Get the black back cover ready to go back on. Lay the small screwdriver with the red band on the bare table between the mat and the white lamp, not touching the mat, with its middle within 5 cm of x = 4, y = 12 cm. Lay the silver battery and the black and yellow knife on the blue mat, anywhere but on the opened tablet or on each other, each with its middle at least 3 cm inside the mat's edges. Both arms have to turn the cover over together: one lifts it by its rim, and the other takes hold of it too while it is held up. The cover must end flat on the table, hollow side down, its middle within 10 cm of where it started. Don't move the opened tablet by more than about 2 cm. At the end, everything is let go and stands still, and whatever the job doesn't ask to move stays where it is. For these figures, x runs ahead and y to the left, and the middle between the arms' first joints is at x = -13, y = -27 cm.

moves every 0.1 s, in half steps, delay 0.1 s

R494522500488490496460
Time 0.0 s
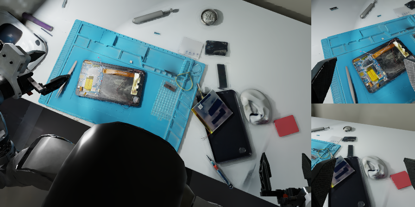C581 R570632242501525597600504498083e531635184 L444634295556559558575494434083e421630235

R488542503477480492460
R484558502469472489460
R482560503467470488478
R480562498467470488490e522466476
R477562492467470488500e522462474
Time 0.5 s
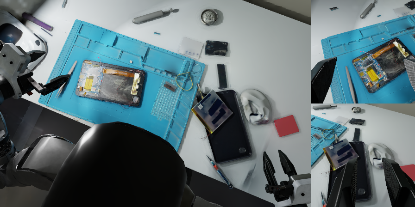C581 R567642242486544589599498516028e534632182 L444634295556559558575494434083e421630235

R473562483467470488500
R471558477469470487500
R468558463469470487500
R464558454469470487500
R464554450469472489500e499456470
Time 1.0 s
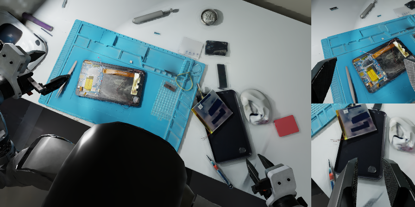C581 R560655236473566570592497538028e536626177 L444634295556559558575494434083e421630235

R468546453474474489500e501454471
R473536461481478490500
R484522481491488495500
R488518481491490493500
R489518479490492496500e503478490
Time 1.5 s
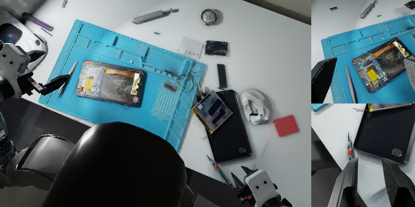C581 R555663228468576556586499552028e536620173 L444634295556559558575494434083e421630235

R488518477489490494500e504474490
R491514482491492495500
R493512488494494496500
R495508489495496498500
R495508489495494498500
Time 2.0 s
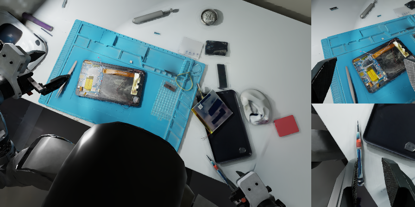C581 R552666224467581549583500556028e536617171 L444634295556559558575494434083e421630235

R495508487495496498500
R495508487494496496500
R495508489495496498500
R498504494
R500502496
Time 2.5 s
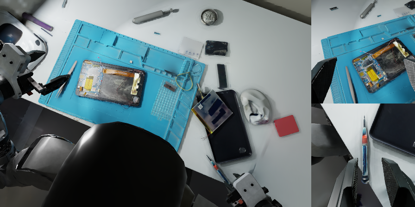C581 R551667222466582545581501559028e535616171 L444634295556559558575494434083e421630235

R503500497
hold
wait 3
R496516500
R492530501
R489538505
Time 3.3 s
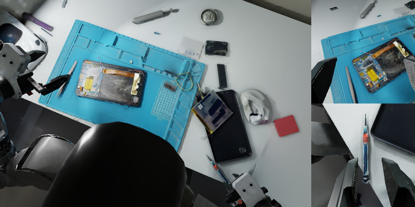C581 R551669222466583545581501559028e535617171 L444634295556559558575494434083e421630235

R489534505
R490526502
R492522501
R494518502
R496516502
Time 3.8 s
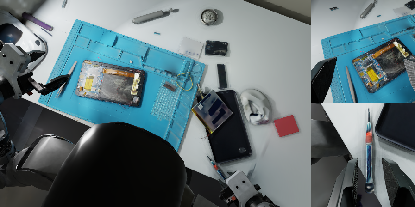C581 R549675223466583544581501559028e535620173 L444634295556559558575494434083e421630235

R496514502
R497514503
R497514503
R496512502
R496508502
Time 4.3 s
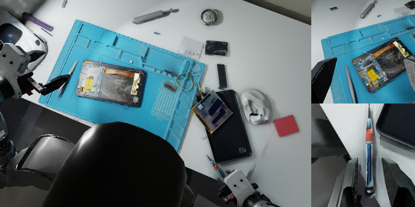C581 R549678223466583544580501559028e535621173 L444634295556559558575494434083e421630235

R496504502
R496504502
R498504501
R496504502
R498504501
R497504499
R497504499
R497504499
R497504499
R497504499
R497504499
R497504499
R497504499500502500472
R497504499500504500472
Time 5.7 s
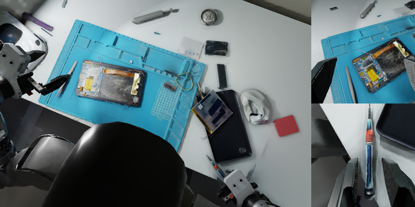C581 R548678223465582544579501561014e535621173 L444634295556559558575494434083e421630235

R503504501499504498486
R504504500497504499492
R504504498497504499492
R504504498497504499492
R506504498
